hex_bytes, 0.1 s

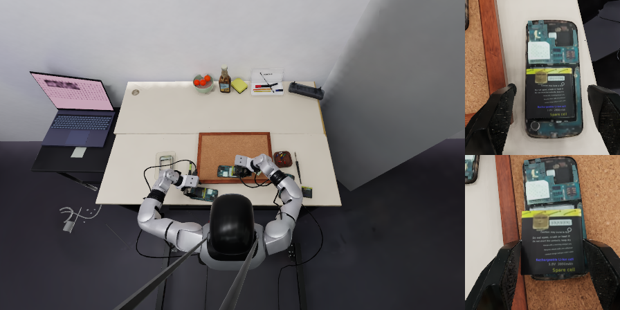R 24 949 374, -63 77 6, 13 3 99, 51. L -173 952 279, 62 77 -12, -17 -2 -99, 60. Camera 1002, -1 90 44, 100 1 0

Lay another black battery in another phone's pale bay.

8178008188218057D9DDD800800800800800800467
